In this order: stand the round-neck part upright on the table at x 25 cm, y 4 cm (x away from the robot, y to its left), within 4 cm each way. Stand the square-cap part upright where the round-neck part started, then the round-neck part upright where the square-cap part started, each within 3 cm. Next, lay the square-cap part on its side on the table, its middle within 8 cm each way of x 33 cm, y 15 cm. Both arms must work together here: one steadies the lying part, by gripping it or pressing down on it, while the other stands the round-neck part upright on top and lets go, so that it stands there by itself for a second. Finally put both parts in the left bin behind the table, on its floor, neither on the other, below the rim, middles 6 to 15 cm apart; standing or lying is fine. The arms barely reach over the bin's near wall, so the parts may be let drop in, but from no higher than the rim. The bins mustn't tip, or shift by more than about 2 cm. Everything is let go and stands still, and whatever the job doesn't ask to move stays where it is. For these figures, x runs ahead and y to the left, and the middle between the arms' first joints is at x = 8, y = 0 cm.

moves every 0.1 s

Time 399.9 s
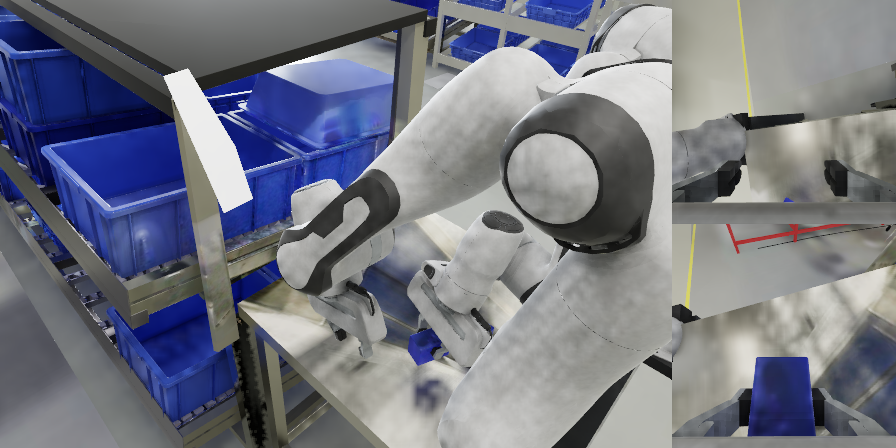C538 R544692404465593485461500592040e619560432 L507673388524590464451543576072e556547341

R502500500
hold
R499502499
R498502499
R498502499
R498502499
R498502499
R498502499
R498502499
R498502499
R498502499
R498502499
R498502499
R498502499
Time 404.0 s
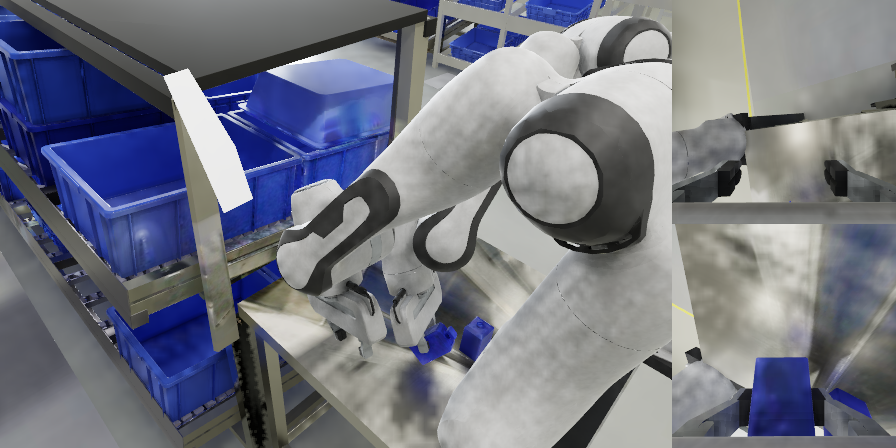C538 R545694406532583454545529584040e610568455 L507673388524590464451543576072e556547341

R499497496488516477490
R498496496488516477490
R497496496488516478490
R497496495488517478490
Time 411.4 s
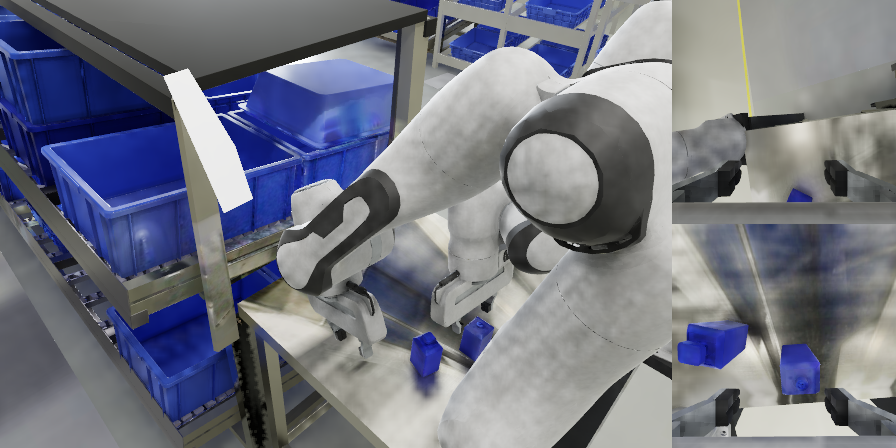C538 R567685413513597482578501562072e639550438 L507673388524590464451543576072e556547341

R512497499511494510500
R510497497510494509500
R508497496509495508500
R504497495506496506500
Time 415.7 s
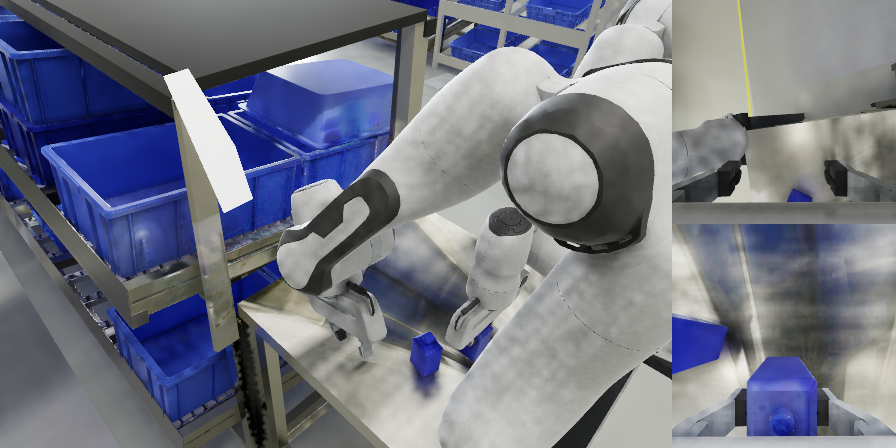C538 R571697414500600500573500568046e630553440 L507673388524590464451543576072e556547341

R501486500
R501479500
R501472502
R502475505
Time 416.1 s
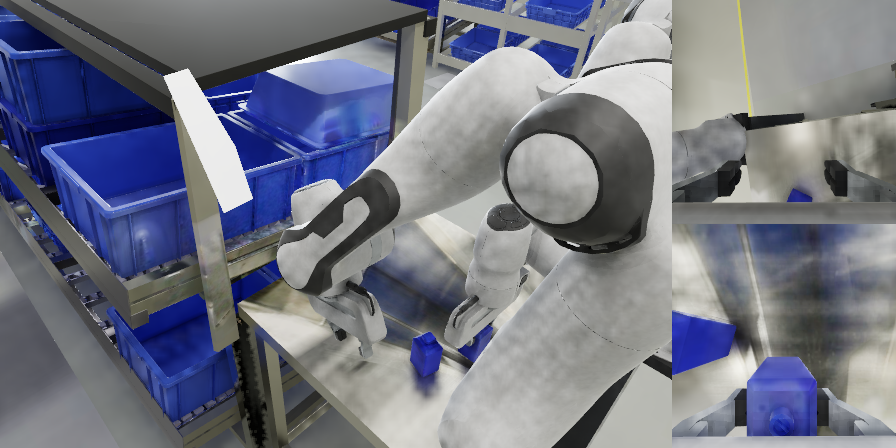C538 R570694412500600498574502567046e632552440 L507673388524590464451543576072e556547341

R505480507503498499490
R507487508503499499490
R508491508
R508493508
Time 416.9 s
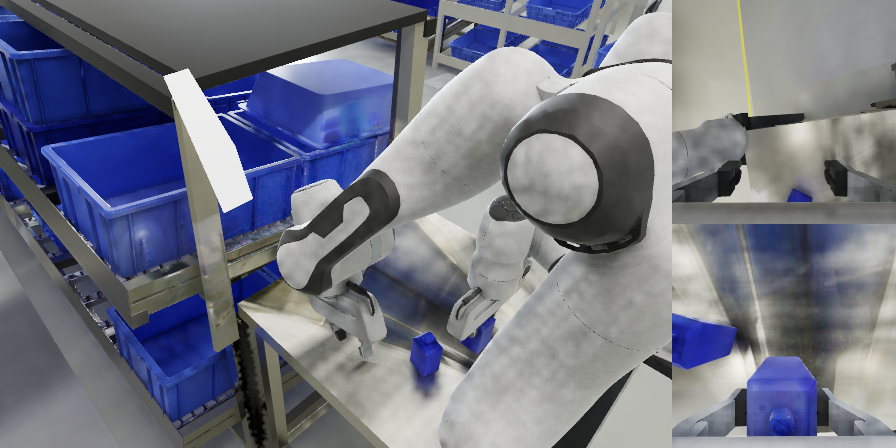C538 R571690414501600500574500568046e638550437 L507673388524590464451543576072e556547341

R501498501
hold
R499502499
R499502499
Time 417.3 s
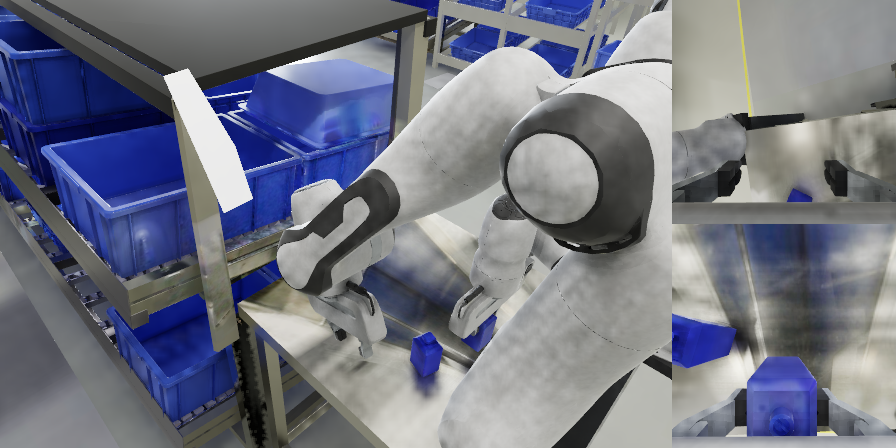C538 R572690415500600501574499568046e640550437 L507673388524590464451543576072e556547341

R499502499
R499502499
R499502499
R499502499
R499502499
R499502499
R499502499
R498502499
R498501499
R497500499
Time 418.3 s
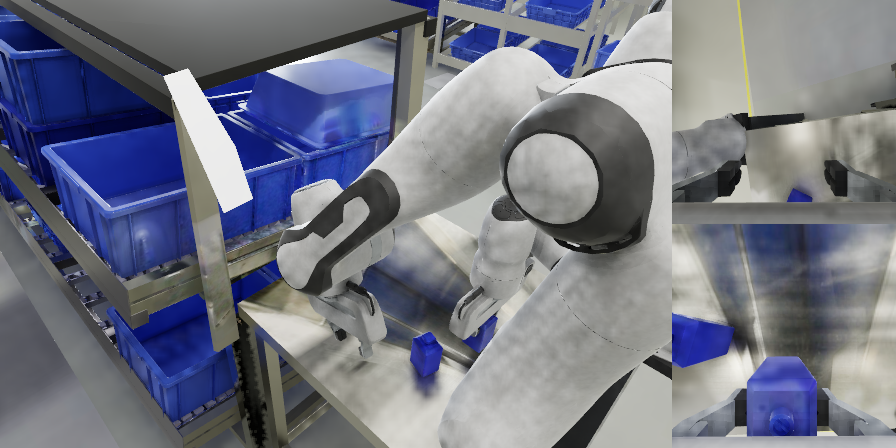C538 R572690414501600500574499568046e639550437 L507673388524590464451543576072e556547341

R497500499
R497500499
R498500499
hold
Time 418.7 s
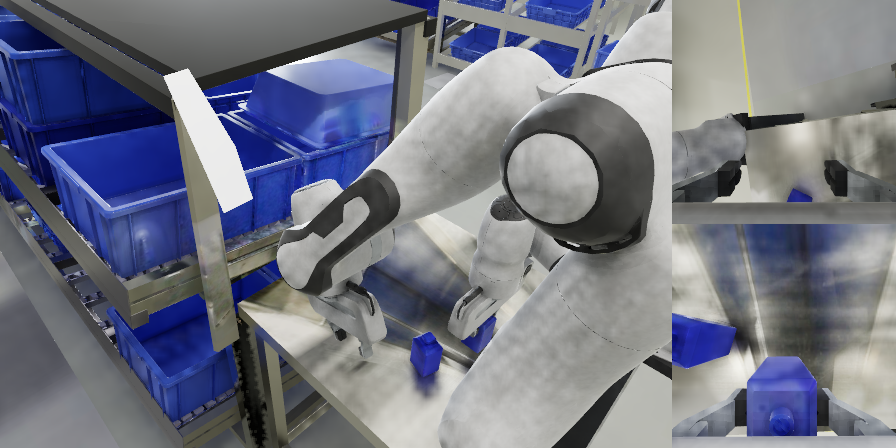C538 R572690414501600500574499568046e639550437 L507673388524590464451543576072e556547341

hold
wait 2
R499500510500503500490 L504501502499497502500
R497500521500506500490 L507502504498494503500
R496500534500511500490 L511503506496489505500
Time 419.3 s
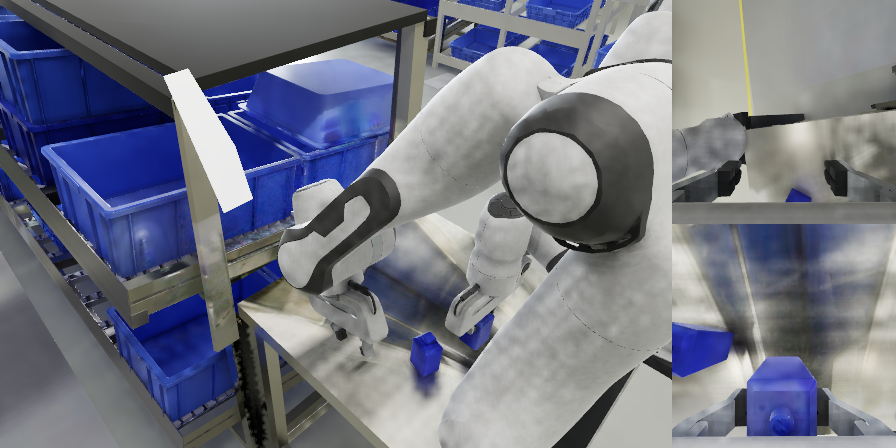C538 R571690417501600500576499565046e639550438 L508674389523590464449543574072e556547341

R495499544500514500490 L515504507495486507500
R496499546500515500490 L516504507495485507500
R497499547500516501490 L517505508495485508500
R497499547500516501490 L518505507496484508500
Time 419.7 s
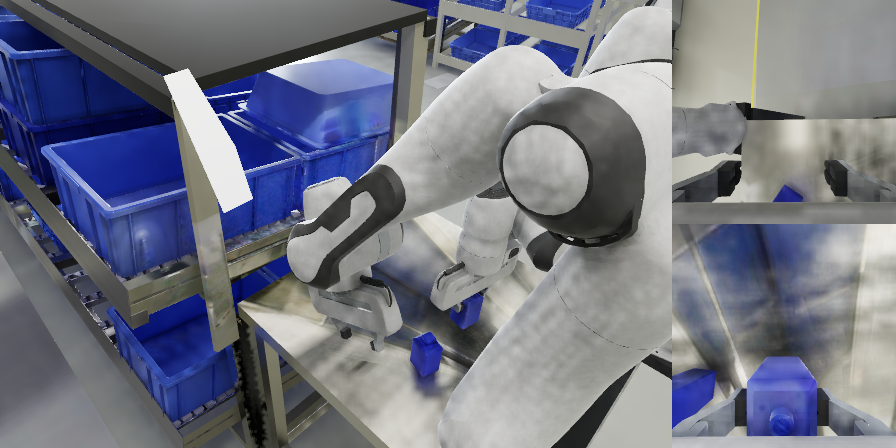C538 R569690429501600500584499554046e638550441 L511674391523590463438543566072e556547342

R497498546500516501490 L518505507496484508500
R496498546500517501490 L519506507496483508500
R495498546500517501490 L518506507496483509500
R494498546500517501490 L518507507496483509500
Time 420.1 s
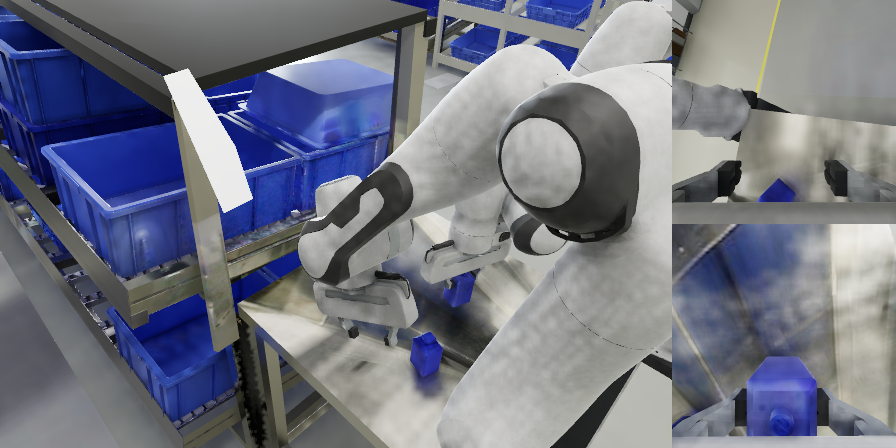C538 R568690445501600500591499541046e639550444 L516675393522590461426541554072e557547343

R493505543499517500490 L520507509495481510500
R493512541499517500490 L522508510494479511500
R495517527499513500490 L524508511493477511500
R496520513500508500490 L525509512493476512500
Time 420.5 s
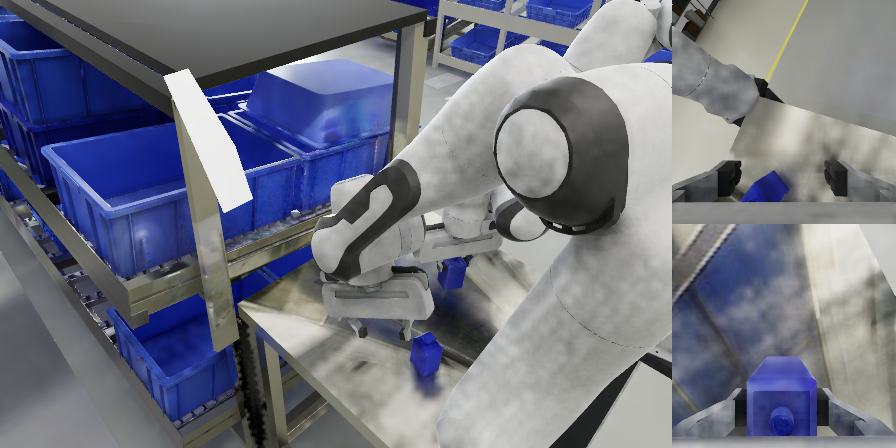C538 R566693459500600500597500525046e636552450 L522677396521589460413536533072e558547345

R496519502500504500490 L525509512493476512500
R496517497 L524508513494476512500
R496510496 L524508513494476512500
R496505496 L524507514493475512500
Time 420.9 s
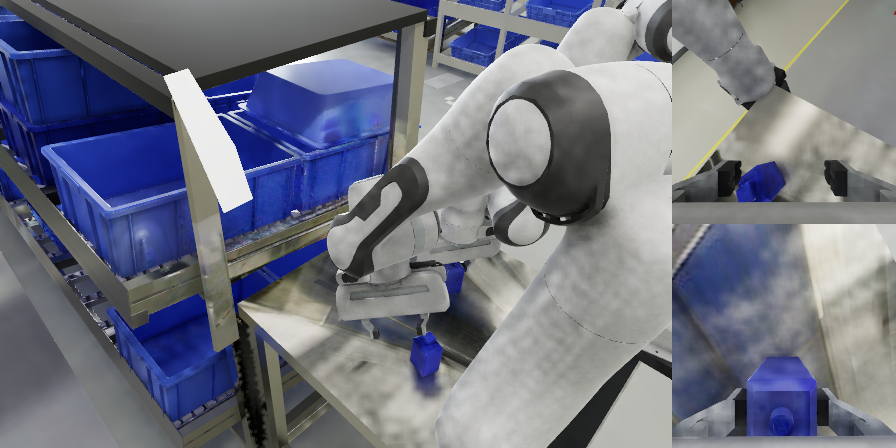C538 R566697460501600499597499523046e631554453 L528679399520588458405528513072e558547347

R496501497 L524507514493475512500
R498501496 L523507516493475512500
R498501497 L523507516493476511500
R498501497 L521507515494478510500
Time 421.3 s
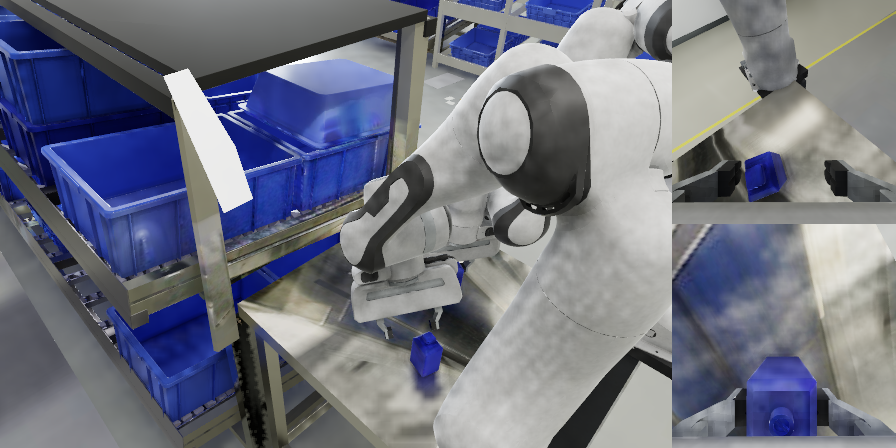C538 R566697460501600499597499523046e631554453 L536681402520587456402515485072e557547349

R498501497 L517506513496482508500
R499501497500500500527 L515505511496484507500
R499501498500500500527 L513504510497486507500
R500501498500500500526 L512504509497488506500
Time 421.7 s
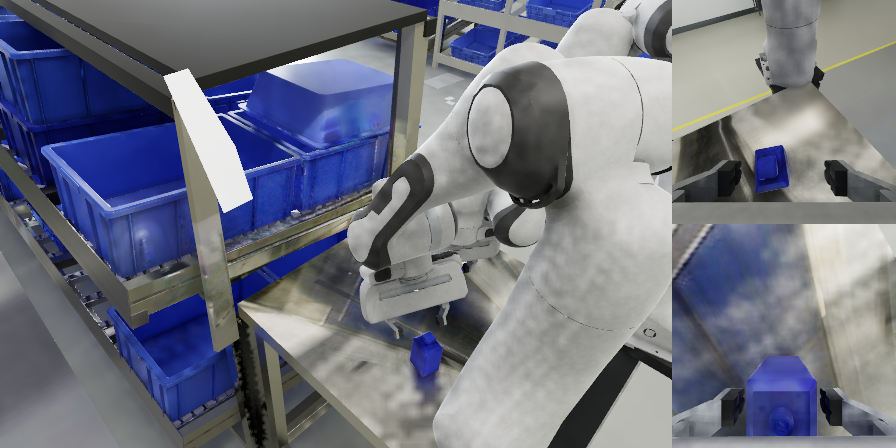C538 R566697459501600499597499523068e631554453 L540682405521587455405508471072e555548352

R499501499500500500508 L511503509497489506500
L509503507498491504500
L509503507498491504500
L509503507498490504500
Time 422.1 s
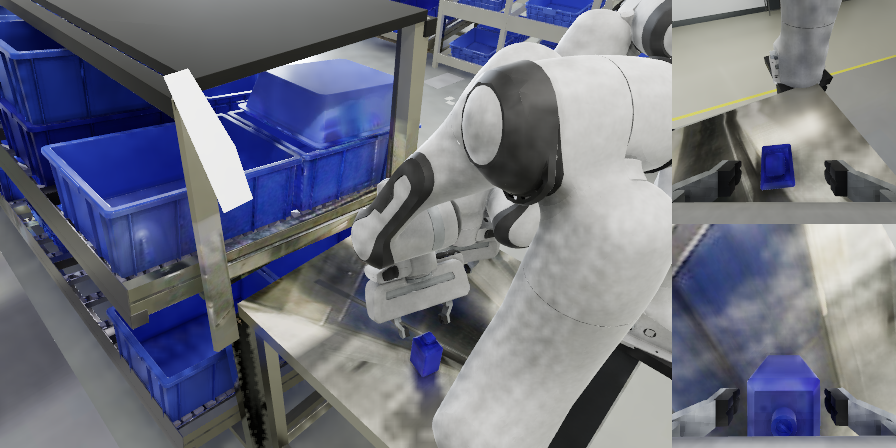C538 R565698459501600499597500523072e630554453 L542683406521587454407504464072e555548353

L508502507499492504500
L506502506499494503500
L504501505500496502500
L503501504500497501500
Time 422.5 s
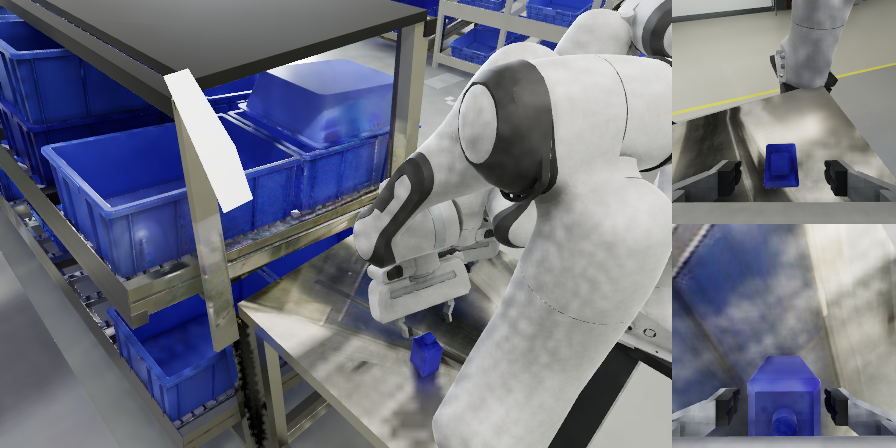C538 R565698459501600499597500523072e630554453 L543683407521586454409501459072e554548354

L503501504
L502501503
L502501503
L501501502
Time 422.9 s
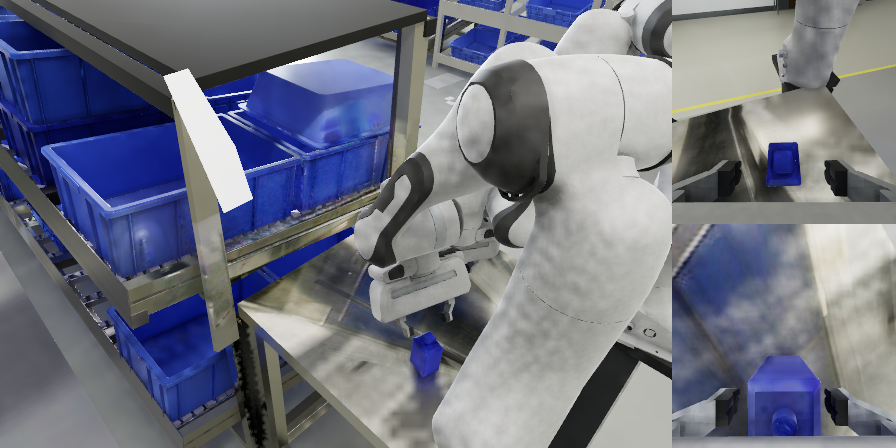C538 R565698459501600499597500523072e630554453 L544683407521586455409500458072e554548354

hold
hold
hold
hold
L500507498
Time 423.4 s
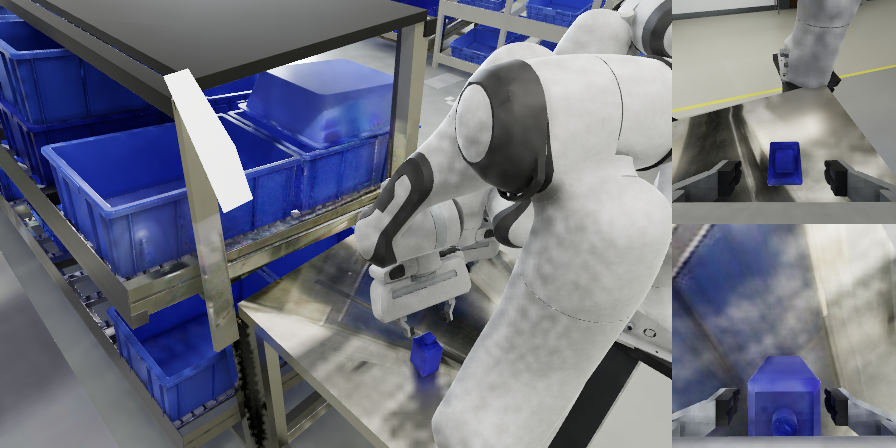C538 R565698459501600499597500523072e630554453 L544684408522587455410500457072e553548355

L500515497
L502527494
L502536491
L501531490
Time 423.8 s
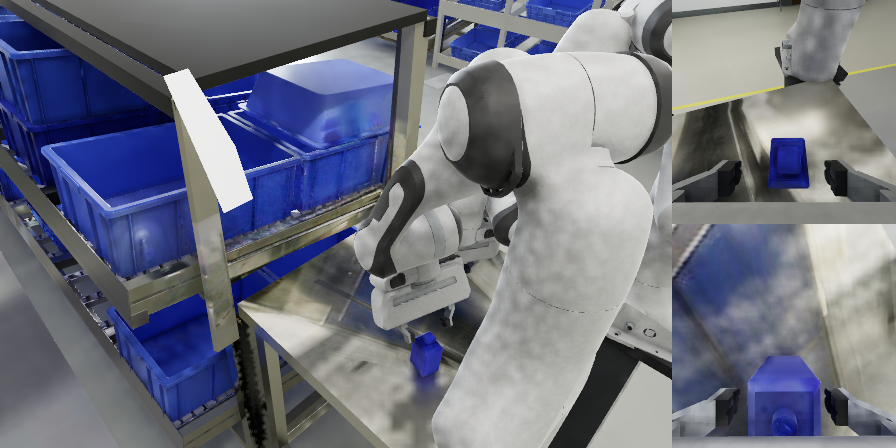C538 R565698459501600499597500523072e630554453 L545689408523587456410501456072e549549359

L500528490
L499524492
L498517493
L497510494
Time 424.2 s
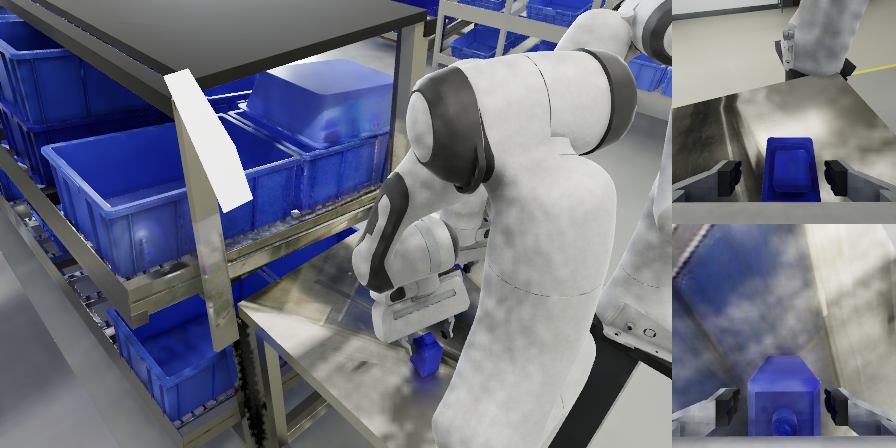C538 R565698459501600499597500523072e630554453 L546696406524586455411502455072e544552364

L497505495
L496502496500502503500
L496501496500502503500
L496501496500502502500
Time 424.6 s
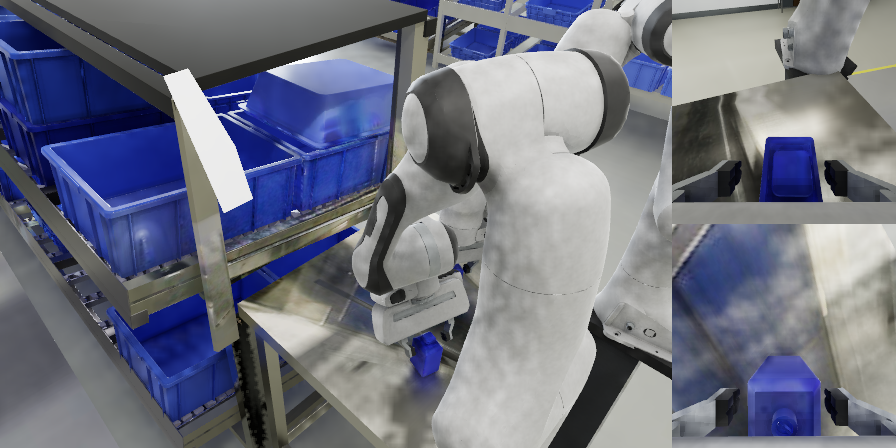C538 R565698459501600499597500523072e630554453 L546697406523586455410501456072e543552365

L497500496500502502460
L498500496500501501460
L499500497500501501460
L499499498500500501461
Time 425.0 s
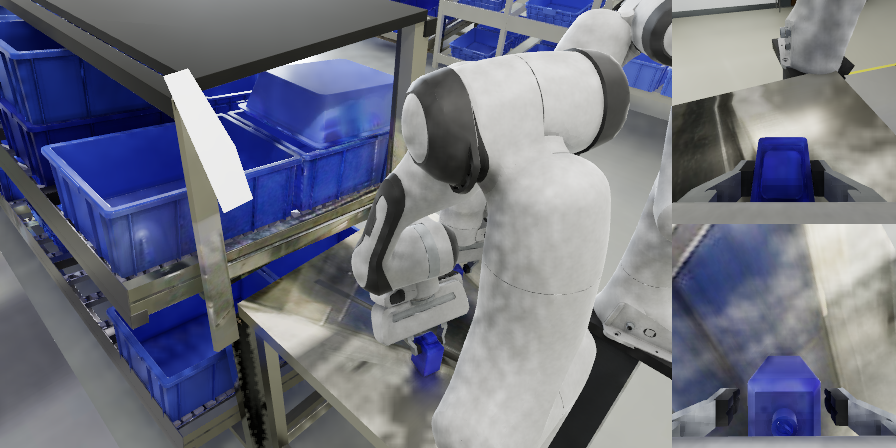C538 R565698459501600499597500523072e630554453 L545697406522586455410500457041e543552365

L499499498500500501461
L499499498500500501461
L499491498
L499483498
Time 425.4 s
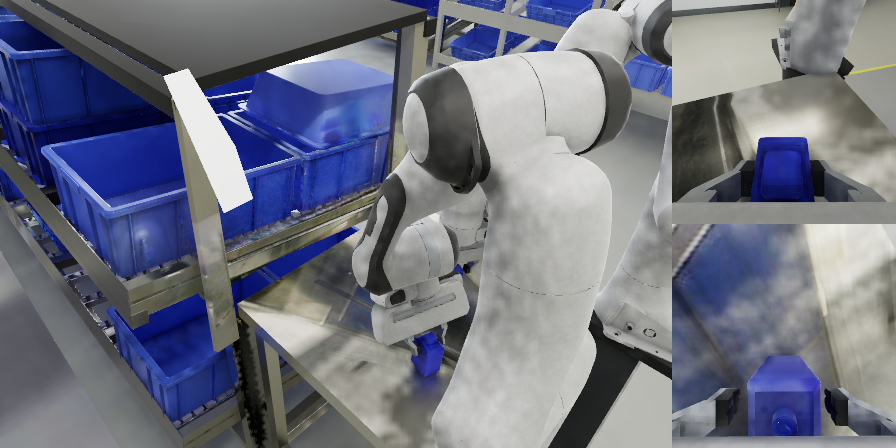C538 R565698459501600499597500523072e630554453 L545697405522587455410500457041e543552365

L499477499
L501471500
L503475500
L504481500
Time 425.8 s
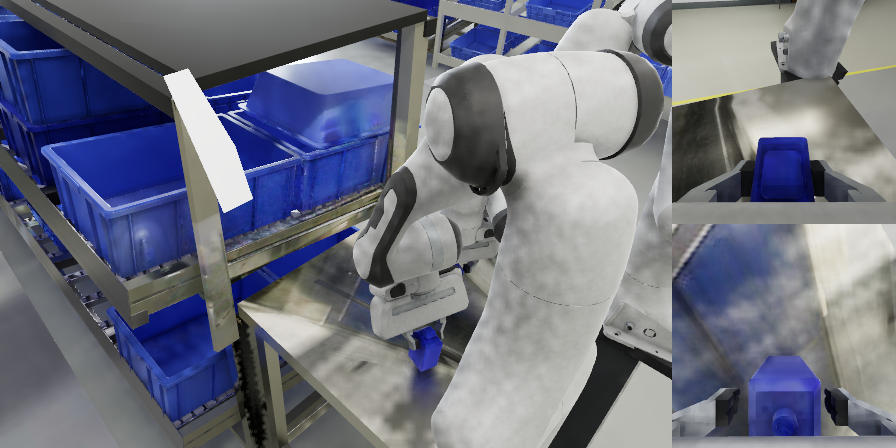C538 R565698459500600499597500523072e630554453 L544692405519588456410497456041e548550360

L505487500500501496490
L506491499499501496490
L506492499499501495490
L506493500499501495490
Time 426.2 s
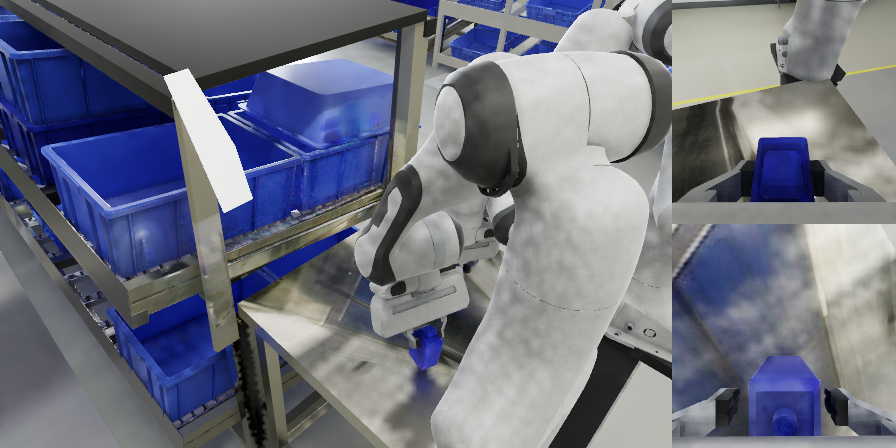C538 R565698459500600499597500523072e630554453 L544691405520587455410498456041e550549358

L505493501499501496490
L503495502
L501496503
L500498504
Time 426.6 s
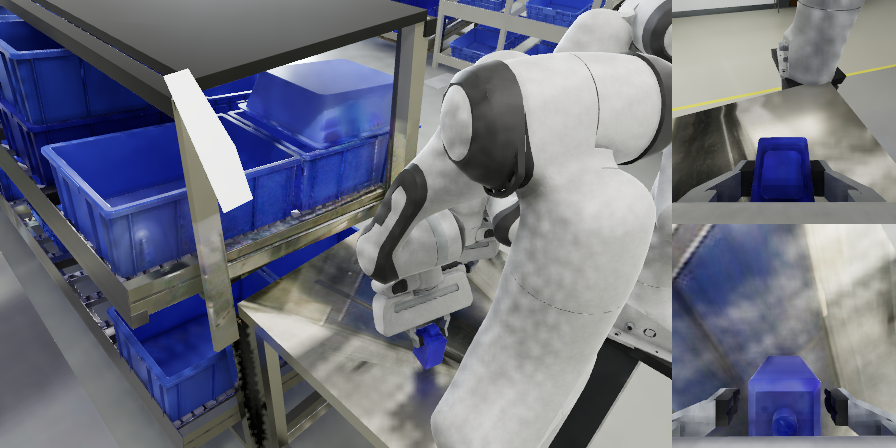C538 R565698459501600499597500523072e630554453 L545689405521587455410500457041e551549357

L499499503
L499501502
hold
hold
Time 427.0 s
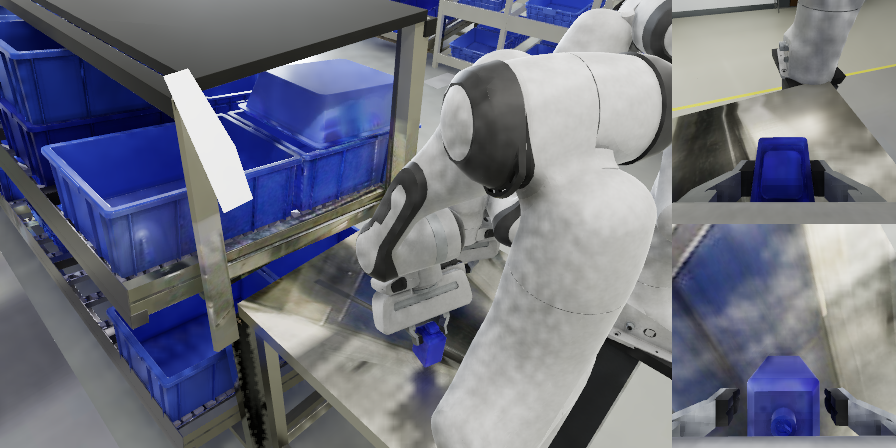C538 R565698459501600499597499523072e630554453 L545689405521587455410500457041e551549357

hold
hold
hold
hold
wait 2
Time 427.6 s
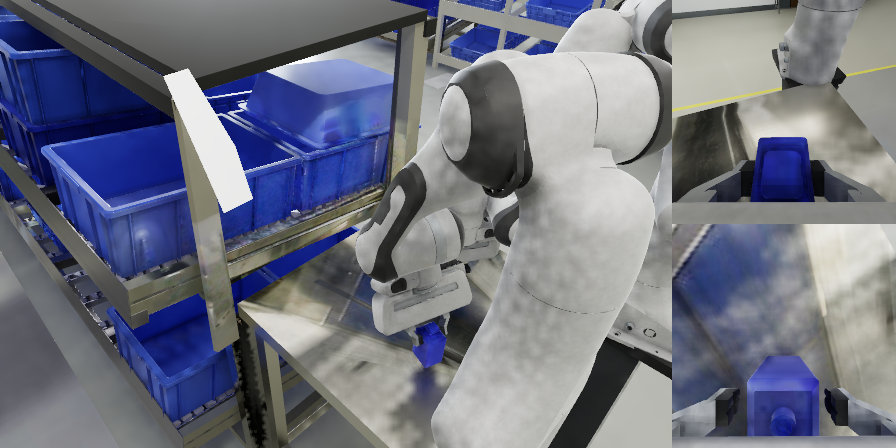C538 R565698459501600499597499523072e630554453 L545689405522586455410500457041e550549358

hold
hold
hold
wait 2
L497500500503503499490
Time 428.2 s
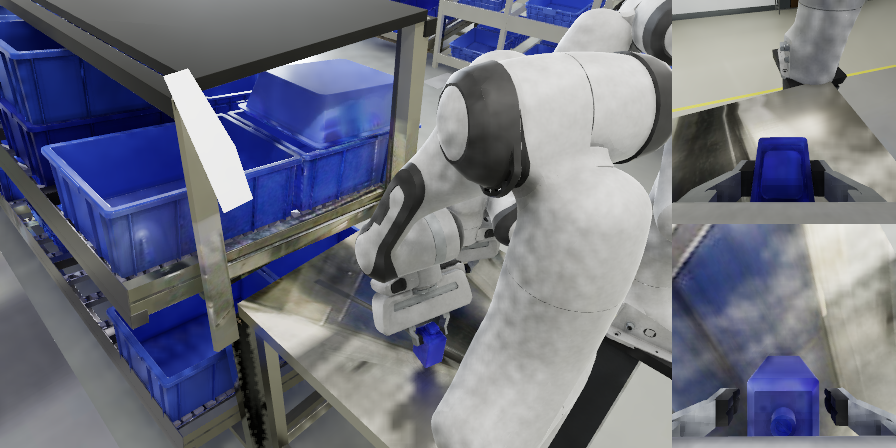C538 R565698459501600499597499523072e630554453 L545689405522586455410501457041e550549358

L494500500505505497490
L490501500509510493490
L486501501513514490490
L483501500516516488490
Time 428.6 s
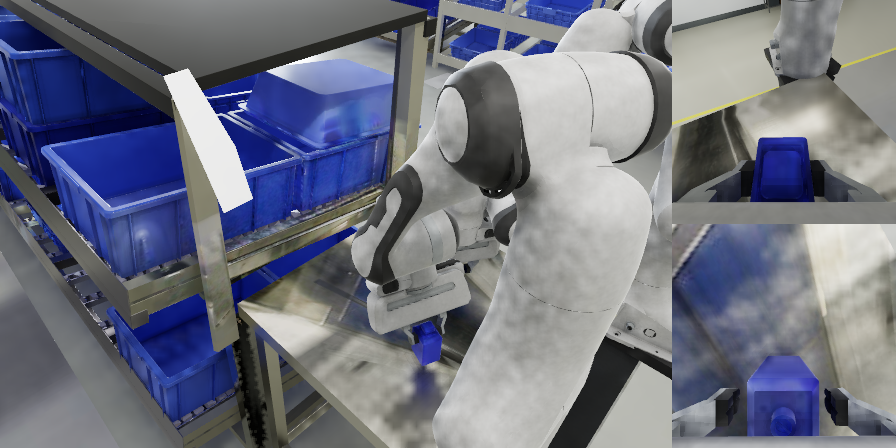C538 R565698459501600499597499523072e630554453 L543689406525587458406511468041e549549358

L482501498517517487490
L481501496517518488490
L482501495518519488490
L483500496518519488490
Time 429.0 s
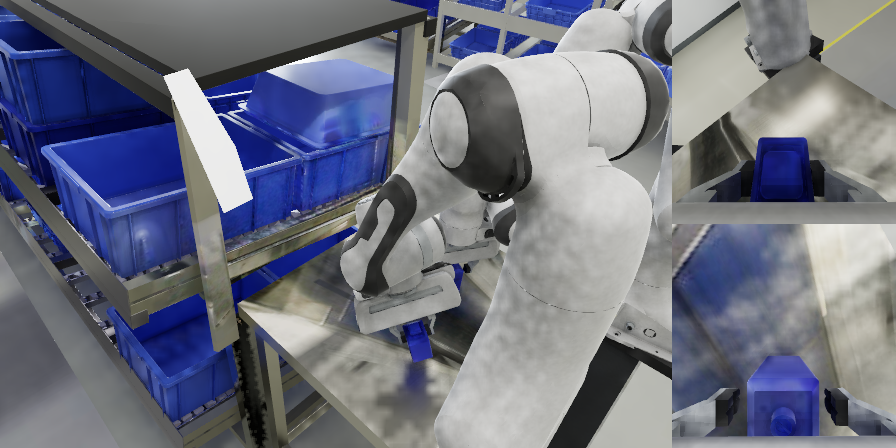C538 R566698459501600499597499523072e630554453 L538690407532588466405529488041e548549357

L483500496518519488490
L484500496518518488490
L484501496518518488490
L486502496518518488490
